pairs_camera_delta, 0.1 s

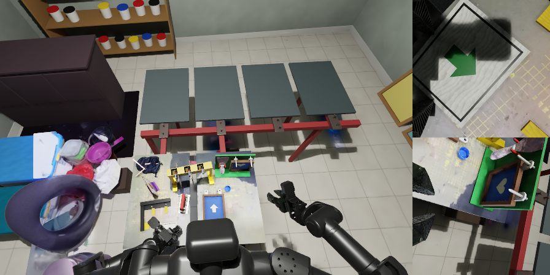R 361 304 1102, -18 -8 98, 94 -30 14, 29. L -203 611 1222, 3 49 87, 66 -66 35, 90. Camera 1351, -2 -48 -88

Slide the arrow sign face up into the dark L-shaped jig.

R: position x=+0 y=+0 z=+0 grip=+1 | L: position x=-5 y=-6 z=+3 rotation rx=+0.3 ry=-0.1 rz=+0.0 grip=-1
